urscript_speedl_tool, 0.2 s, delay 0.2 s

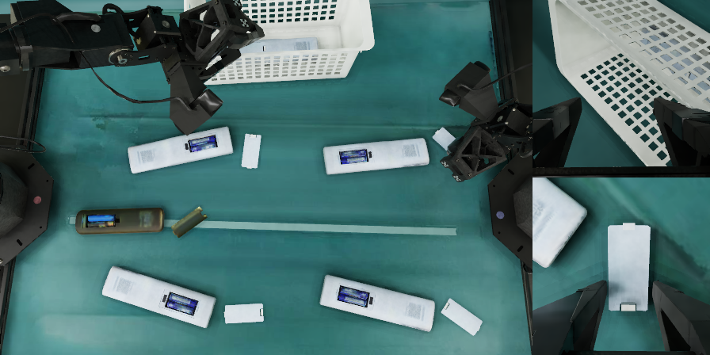R 334 793 273, -18 96 19, 73 0 69, 27. L -33 626 370, 69 64 33, -63 76 -15, 48. Camera 809, 0 96 26, 100 0 0

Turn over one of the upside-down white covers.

speedl(in_tool([0.039, -0.041, -0.067, 0.12, 0.23, -0.29]), a=5) # right
rq_move(162) # right
speedl(in_tool([0.080, -0.018, 0.006, 0.29, 0.10, 0.69]), a=5) # left
rq_move(40) # left
